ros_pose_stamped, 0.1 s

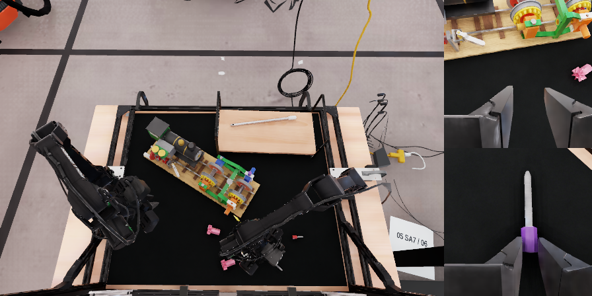R -254 -146 17, -34 -39 -85, -76 65 0, 12. L -104 231 216, 35 -50 -79, -72 -69 11, 24. Camera -297 6 1043, 41 1 -91, 1 -100 -1
right_pose: {position: {x: -0.2544, y: -0.1461, z: 0.0166}, orientation: {x: 0.402, y: -0.875, z: 0.112, w: 0.245}}
right_gripper: {position: 0.0121}
left_pose: {position: {x: -0.1035, y: 0.2309, z: 0.2162}, orientation: {x: 0.877, y: -0.357, z: 0.271, w: 0.172}}
left_gripper: {position: 0.0240}

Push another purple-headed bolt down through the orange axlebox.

right_pose: {position: {x: -0.2542, y: -0.1462, z: 0.0312}, orientation: {x: 0.403, y: -0.875, z: 0.112, w: 0.245}}
right_gripper: {position: 0.0018}
left_pose: {position: {x: -0.1034, y: 0.2308, z: 0.2163}, orientation: {x: 0.877, y: -0.357, z: 0.271, w: 0.172}}
left_gripper: {position: 0.0225}
